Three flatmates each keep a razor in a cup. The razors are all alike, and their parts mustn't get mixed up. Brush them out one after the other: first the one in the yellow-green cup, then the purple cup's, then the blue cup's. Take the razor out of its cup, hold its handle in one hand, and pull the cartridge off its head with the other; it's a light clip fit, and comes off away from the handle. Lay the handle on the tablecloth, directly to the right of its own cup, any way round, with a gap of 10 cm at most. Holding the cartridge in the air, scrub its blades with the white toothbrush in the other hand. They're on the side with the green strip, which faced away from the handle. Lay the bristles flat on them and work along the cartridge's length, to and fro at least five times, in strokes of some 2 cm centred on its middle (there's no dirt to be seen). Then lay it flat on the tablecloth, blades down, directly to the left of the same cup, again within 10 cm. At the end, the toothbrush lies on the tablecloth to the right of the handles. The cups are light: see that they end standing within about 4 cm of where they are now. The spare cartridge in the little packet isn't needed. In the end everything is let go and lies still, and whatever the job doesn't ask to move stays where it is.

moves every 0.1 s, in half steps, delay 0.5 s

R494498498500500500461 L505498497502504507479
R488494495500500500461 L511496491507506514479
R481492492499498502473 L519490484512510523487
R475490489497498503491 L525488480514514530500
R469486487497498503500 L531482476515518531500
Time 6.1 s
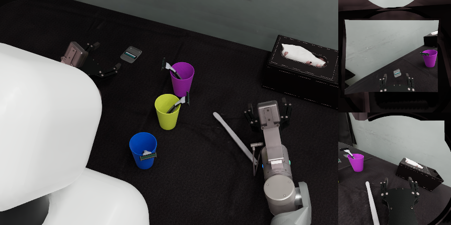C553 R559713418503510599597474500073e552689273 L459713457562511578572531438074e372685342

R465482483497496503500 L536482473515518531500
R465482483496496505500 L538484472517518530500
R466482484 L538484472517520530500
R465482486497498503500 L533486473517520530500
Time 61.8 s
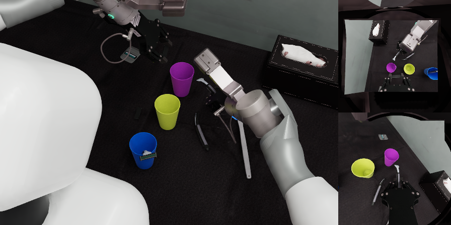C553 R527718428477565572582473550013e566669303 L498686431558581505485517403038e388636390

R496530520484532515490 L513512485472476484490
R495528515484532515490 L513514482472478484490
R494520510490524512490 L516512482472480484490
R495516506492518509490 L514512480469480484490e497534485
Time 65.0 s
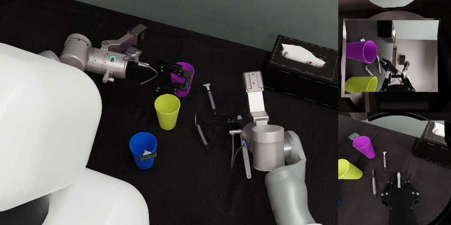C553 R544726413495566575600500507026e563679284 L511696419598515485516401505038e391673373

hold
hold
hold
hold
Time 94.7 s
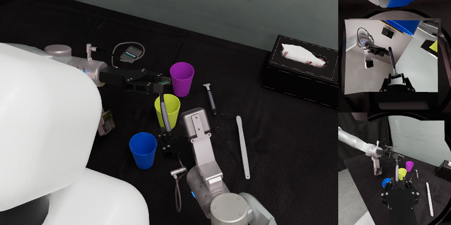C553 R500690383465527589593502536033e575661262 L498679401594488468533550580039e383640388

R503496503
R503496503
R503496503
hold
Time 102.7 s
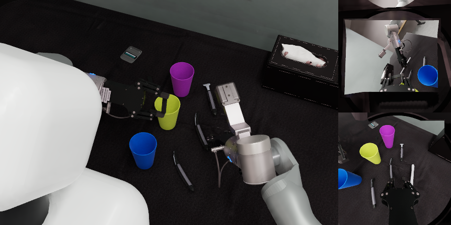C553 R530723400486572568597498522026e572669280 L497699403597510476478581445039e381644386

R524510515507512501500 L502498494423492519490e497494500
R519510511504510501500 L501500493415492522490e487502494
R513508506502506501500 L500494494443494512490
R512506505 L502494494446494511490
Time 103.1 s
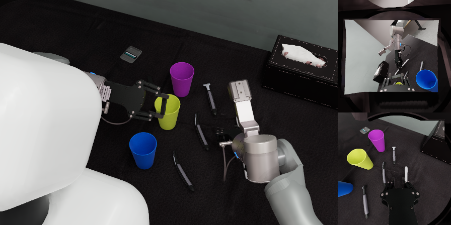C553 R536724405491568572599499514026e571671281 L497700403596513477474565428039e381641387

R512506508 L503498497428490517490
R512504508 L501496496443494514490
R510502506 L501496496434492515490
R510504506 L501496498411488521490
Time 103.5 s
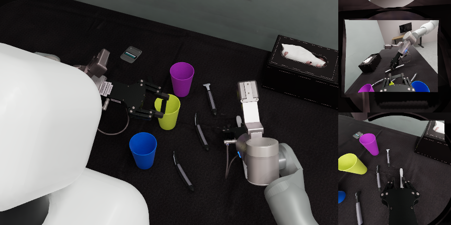C553 R541725408496565576600499506026e570673281 L497699403596513476474513404039e380639387

R509504508 L501496496404488523490
R508506507 L501496496404488523490e488514492
R505504504 L503494497404488523490e489518491
R503504500 L502496501404486523490
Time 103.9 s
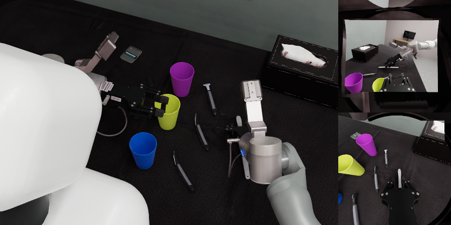C553 R543726409496565576600499506026e570673282 L497700403596513477483460410039e379639386

L500496500421490519490
L501498498434492515490
L501500498465496507490e497522492
L501500498493500502490e495518493
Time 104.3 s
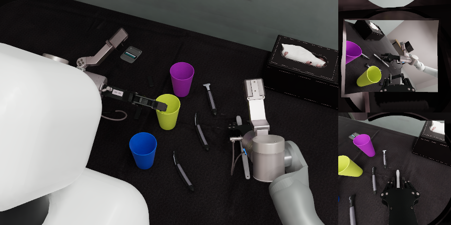C553 R544726410496565576600499506026e570673282 L497700402596513477503408461039e378640385

hold
hold
hold
hold
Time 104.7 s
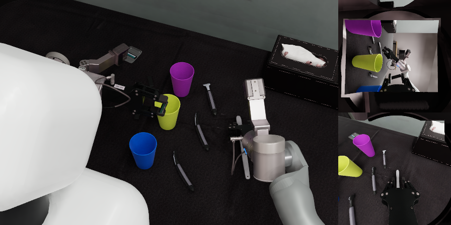C553 R544726410496565576600499506026e570673283 L497699402596513477515401507039e377642385

R502516501502502501500
R500532503
R497536497
R496526499
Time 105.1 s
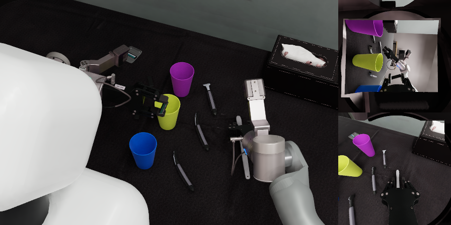C553 R544726410496565576600499506026e569673283 L497699403596513477515401507039e377643384

R497518500
R497514500
R498508499500500500474
R497502500500500500474
R497500500500500500486
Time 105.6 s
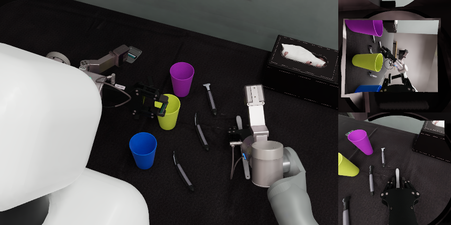C553 R545732411497564577600500505026e568674283 L497699403596513477515401507039e377643384

R497500500500500500488
R499500502500500500488
R497500500500500500488
hold
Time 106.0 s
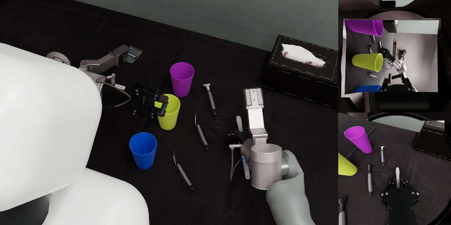C553 R545733411496564576600500505014e568675283 L497699403596513477515401507039e377643384

hold
R498492499
R497482500
R490468499503492497490
R484458500508486494490
R470454492512476489490
R455456488513468488490
R458462488515468486490
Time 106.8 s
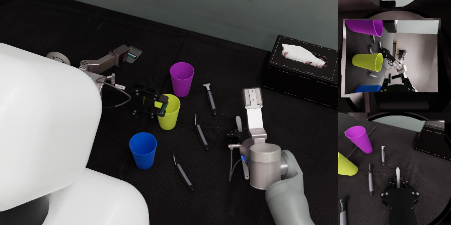C553 R544733410496565576600500505012e568674282 L497699403596513477515401507039e377643384

R464470490516468485490
R465476489516468485490
R465476489517470486490
R468476488520470486490
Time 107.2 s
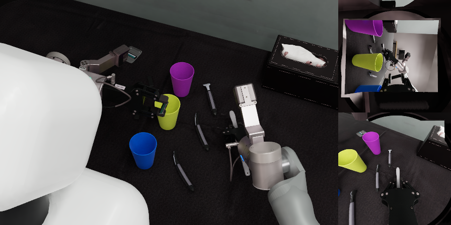C553 R539726409489561579598493518012e571671281 L497699403596513477515401507039e377643384

R468478488520470486490
R471480488519472484490
R471480488520474486490
R472480489523474485490
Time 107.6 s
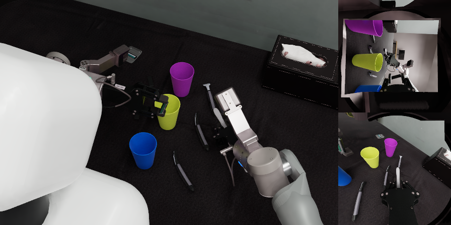C553 R530720407477553581590479539012e574666279 L497699403596513477515401507039e377643384

R475482489523474485490
R479484490523476485490
R481484492524476484490
R481484492526476485490
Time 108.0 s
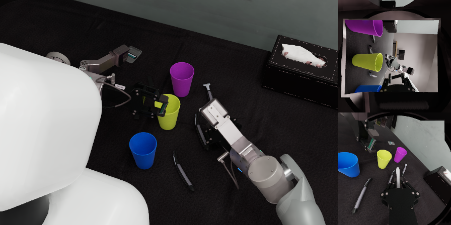C553 R522715404463543582575461554012e576664277 L497699403596513477515401507039e377643384

R482484493527478487490
R474478491527480487490
R465472489527480487490
R465468491529480488490
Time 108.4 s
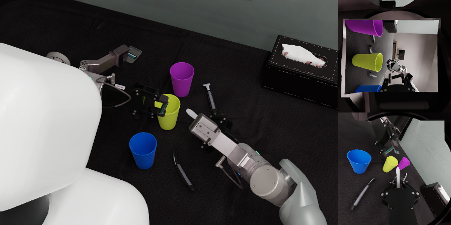C553 R517711402452534581560445558012e576663277 L497699403596513477515401507039e377643384

R468470494532482488490
R477476499532484488490
R479480500530482489490
R482482503532482490490
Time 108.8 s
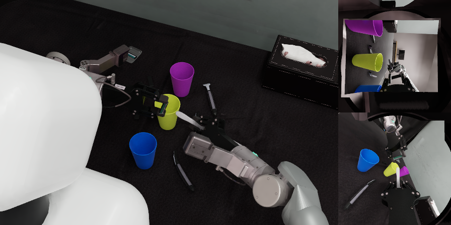C553 R511707399442523578544428554012e576663277 L497699402596513477515401507039e377643384

R479482503533482492490
R493494508533486489490e479528521
R502498510535488490490e478528523
R504498511525492495490
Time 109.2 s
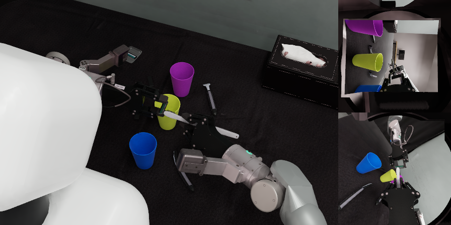C553 R506703398433512573527412539012e575665280 L497699403596513477515401507039e376643384

R503500508517494496490
R505496507510498498490
R503496505
R503496503
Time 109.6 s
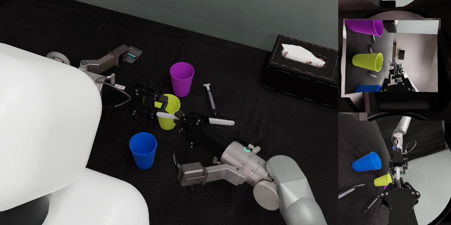C553 R502700398424498565517403517012e572669284 L497699402596513477515401507039e376643384

R503496503
R502496501
R502496501
hold
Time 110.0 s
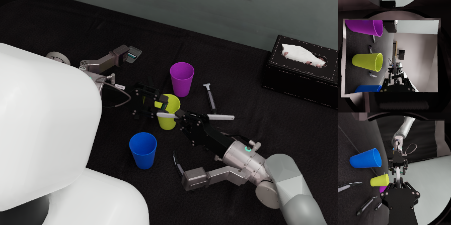C553 R502700399422495563514402511012e570671287 L497699402596513477515401507039e377643384

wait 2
R504488511503500503490
R507478519508502507490
R503494515502502501490
R498516506494500495490
R494522500494500492490 L500500494
R491524498494500492490 L500498494
R499506502500502497490 L500498494
R506488502505502504490 L501500496
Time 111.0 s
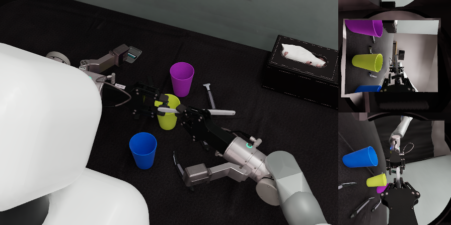C553 R503698401423492563517402508012e570671288 L497699403597513478515401507039e377643384

R510478506506504508490
R512478508506504508490
R505498504500502500490
R497518500494500495490
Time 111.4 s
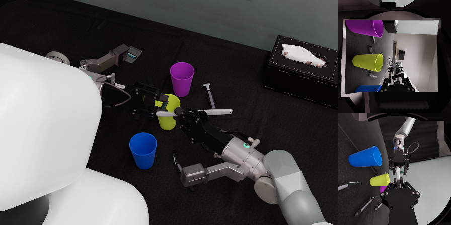C553 R502701401422498563512401511012e570671288 L497699403597513477515401507039e377643384

R493524499494500492490
R491524498494500492490
R498504499498502499490
R506486502505502504490
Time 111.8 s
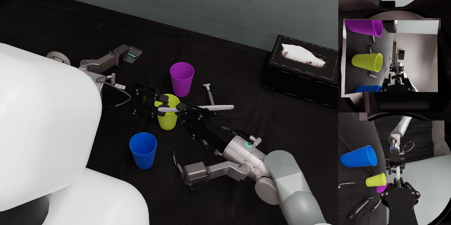C553 R503698401423493564516402508012e570671288 L497699403596513477515401507039e377643384

R509478505506502508490
R509478505506504508490
R503500503502502501490
R496518499495500496490
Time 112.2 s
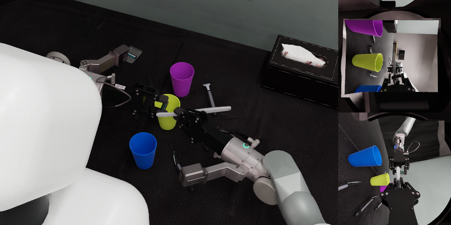C553 R502701401423498564512401512012e570671288 L497699403596513477515401507039e377643384

R491526498492500491490
R491526498492500491490
R497504500498500499490
R505486504503502505490
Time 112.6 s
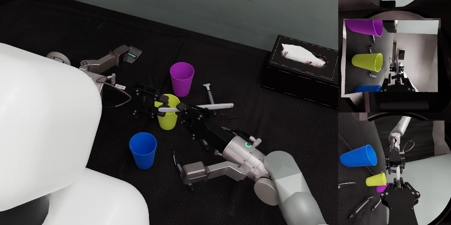C553 R503698402425492565517402508012e570671287 L498699402596513477515401507039e377643384

R509478505506504508490
R510476506506504508490
R503498503502502501490
R497516500497500495490
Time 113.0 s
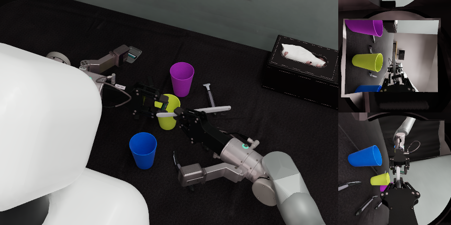C553 R502701401424498565512401512012e570671287 L497699403596513477515401507039e377643384

R494526498494500492490
R491528498492500491490
R497506500498502499490
R504484501503502505490
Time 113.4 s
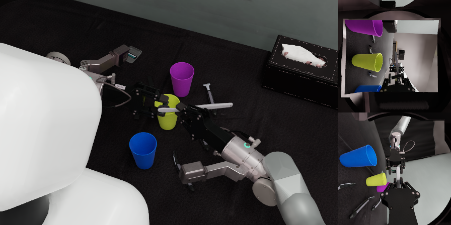C553 R503698402425493566516402508012e570671287 L498699403596513477515401507039e377643384

R507478504506502508490
R509476505506504508490
R503500503500502500490
R496516499497500495490
